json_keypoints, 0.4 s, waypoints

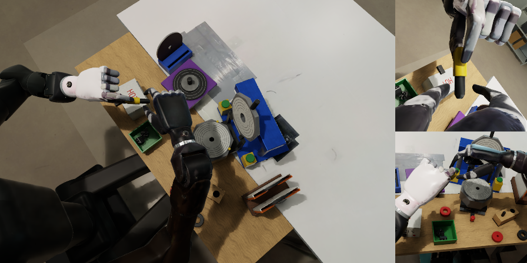R 416 110 285, -40 78 -48, 52 63 58, 27, tips -19 83 181, -20 129 191, -27 87 128, -44 92 126, -64 97 121. L 385 122 297, 70 -58 -42, 21 -40 89, 15, tips -2 107 162, -4 148 168, 13 111 115, 30 104 112, 46 110 111. Camera 399 -187 917, 13 24 -96, 85 -52 -1
{"right": {"points": [463.9, 16.8, 342.1, 403.4, 95.7, 271.0, 427.8, 125.0, 298.1], "thumb": [-19.4, 83.4, 181.3], "index": [-19.7, 129.2, 190.8], "middle": [-26.8, 87.1, 128.0], "ring": [-44.3, 91.9, 125.6], "little": [-64.0, 97.2, 121.0]}, "left": {"points": [301.3, 191.5, 347.3, 388.6, 114.9, 312.3, 381.2, 128.9, 280.9], "thumb": [-2.1, 106.5, 162.3], "index": [-3.6, 148.0, 167.7], "middle": [12.6, 111.1, 114.9], "ring": [29.8, 104.4, 112.0], "little": [45.8, 109.9, 111.5]}}

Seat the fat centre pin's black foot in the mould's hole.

{"right": {"points": [474.0, -4.1, 353.7, 411.5, 72.6, 280.5, 439.7, 106.4, 311.8], "thumb": [-19.4, 84.0, 181.2], "index": [-19.8, 128.5, 190.7]}, "left": {"points": [301.3, 191.5, 347.3, 387.0, 117.9, 305.6, 382.8, 125.9, 287.7], "index": [-3.6, 147.9, 167.7]}}
